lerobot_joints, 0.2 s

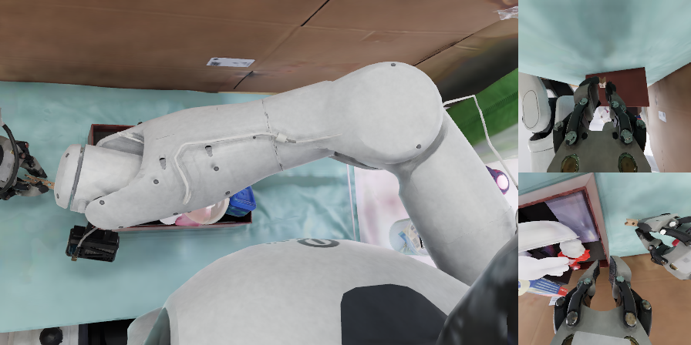R joints 0 -112 -34 -78 -51 -51 49, 273 145 146, 22 -1 -97, 20 98 3, 16. L joints 30 -34 13 -82 -95 38 -21, 270 229 67, -16 -57 -81, 96 -29 1, 9. Camera 127 209 972, 15 -38 -91, -7 -92 37
{"right_j1.pos": -0.5, "right_j2.pos": -111.5, "right_j3.pos": -34.1, "right_j4.pos": -77.6, "right_j5.pos": -50.7, "right_j6.pos": -50.7, "right_j7.pos": 49.0, "right_grip.pos": 14, "left_j1.pos": 30.2, "left_j2.pos": -33.9, "left_j3.pos": 12.9, "left_j4.pos": -81.6, "left_j5.pos": -94.9, "left_j6.pos": 38.3, "left_j7.pos": -21.2, "left_grip.pos": 8}

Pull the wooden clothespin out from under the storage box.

{"right_j1.pos": 0.2, "right_j2.pos": -109.1, "right_j3.pos": -30.9, "right_j4.pos": -79.6, "right_j5.pos": -42.3, "right_j6.pos": -47.3, "right_j7.pos": 52.3, "right_grip.pos": 14, "left_j1.pos": 30.2, "left_j2.pos": -33.9, "left_j3.pos": 12.9, "left_j4.pos": -81.6, "left_j5.pos": -94.9, "left_j6.pos": 38.3, "left_j7.pos": -21.2, "left_grip.pos": 0}
